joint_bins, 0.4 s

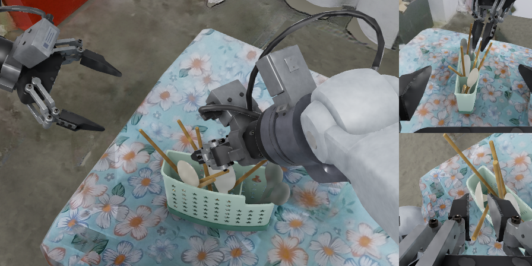R joints 47 53 -102 93 93 -23 -29, 484 -14 246, 3 61 -79, 91 -35 -24, 22. L joints -9 -12 58 -114 -65 5 29, 450 111 322, 36 -83 -42, -92 -40 0, 95. Camera 159 -217 868, 47 30 -83, 54 -84 0

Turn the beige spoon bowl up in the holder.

156 77 118 159 97 146 127 179 128 128 128 128 128 128 128 246
